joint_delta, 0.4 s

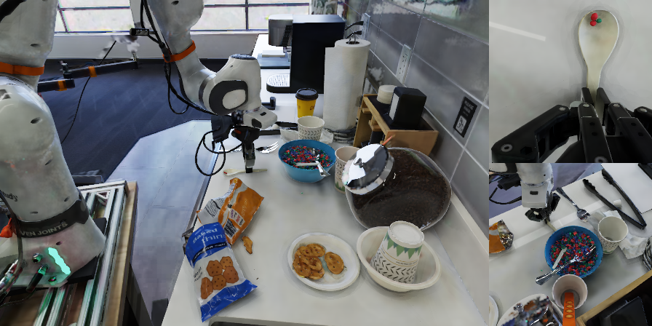R joints 31 26 -3 -134 1 161 32, 452 238 14, 0 0 -100, 10 100 0, 11. Camera 295 -525 557, 15 82 -56, 98 -21 -4

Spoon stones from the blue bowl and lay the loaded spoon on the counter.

R499500500500498500500492
